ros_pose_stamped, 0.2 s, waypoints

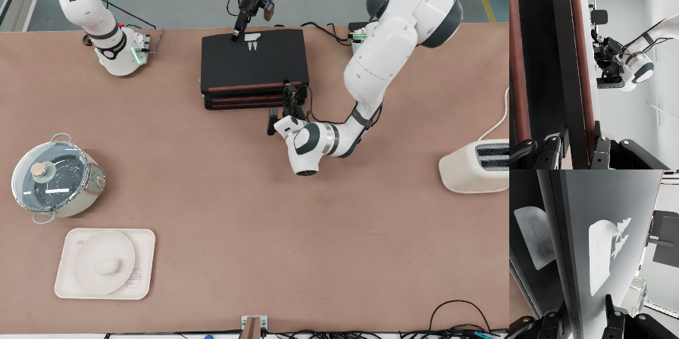R -29 -60 104, 80 -43 -42, 47 2 88, 42. L 196 131 118, -99 -15 -7, -9 7 99, 30. Camera 854 30 1052, -34 -1 -94, 1 100 -2
right_pose: {position: {x: -0.0294, y: -0.0597, z: 0.1044}, orientation: {x: 0.666, y: 0.517, z: 0.219, w: 0.491}}
right_gripper: {position: 0.0419}
left_pose: {position: {x: 0.1956, y: 0.1308, z: 0.1180}, orientation: {x: 0.536, y: -0.500, z: -0.423, w: 0.533}}
left_gripper: {position: 0.0302}

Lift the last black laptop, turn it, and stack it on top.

right_pose: {position: {x: -0.0258, y: -0.0578, z: 0.1052}, orientation: {x: 0.663, y: 0.522, z: 0.223, w: 0.488}}
right_gripper: {position: 0.0062}
left_pose: {position: {x: 0.1935, y: 0.1289, z: 0.1205}, orientation: {x: 0.529, y: -0.500, z: -0.428, w: 0.536}}
left_gripper: {position: 0.0000}
